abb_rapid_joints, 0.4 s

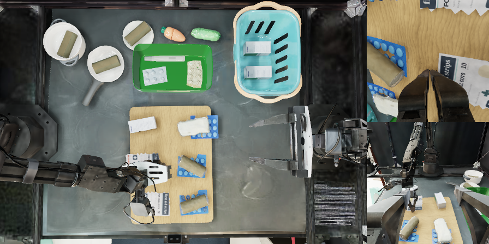R joints 2 -56 70 1 -14 -1, -7 -173 292, -3 100 0, 100 3 1, 63. L joints -17 13 31 22 24 52, -91 40 34, 1 -45 -90, -5 89 -45, 0. Camera 16 -9 868, 4 -2 -100, 0 -100 2
T_ROB_R: MoveAbsJ [1.9,-55.8,69.7,1.1,-13.8,-0.8], vmax, fine, tool0;
T_ROB_R: g_MoveTo 62.8;
T_ROB_L: MoveAbsJ [-16.9,13.2,30.7,22.2,23.8,52.2], vmax, fine, tool0;
T_ROB_L: g_MoveTo 0.0;

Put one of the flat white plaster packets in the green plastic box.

T_ROB_L: MoveAbsJ [-18.2,9.4,35.2,22.4,24.8,51.1], vmax, fine, tool0;
